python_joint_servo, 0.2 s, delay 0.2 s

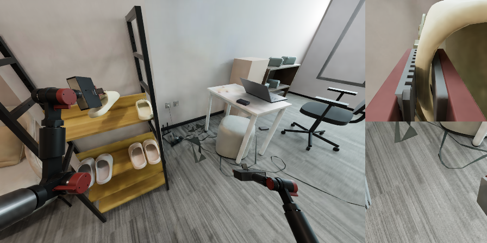R joints 112 -79 -87 -75 16 53 -8, 597 -384 546, 71 1 -71, 0 -100 -2, 70. L joints -143 -90 92 -94 -2 75 75, 768 426 1029, 95 -5 -31, -31 -23 -92, 8. Torso joints 353. Base. Camera 102 -3 1270, 83 -1 -55, -2 -100 -1
right.servo_j([1.950, -1.373, -1.514, -1.313, 0.274, 0.925, -0.132])
right.gripper.move(0.070)
left.servo_j([-2.497, -1.579, 1.606, -1.637, -0.030, 1.305, 1.316])
left.gripper.move(0.008)
torso.move(0.353)
base.move(0.000, 0.000, 0.000)

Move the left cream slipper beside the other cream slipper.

left.servo_j([-2.499, -1.589, 1.631, -1.594, 0.018, 1.295, 1.266])
left.gripper.move(0.000)
base.move(0.000, 0.000, 0.002)
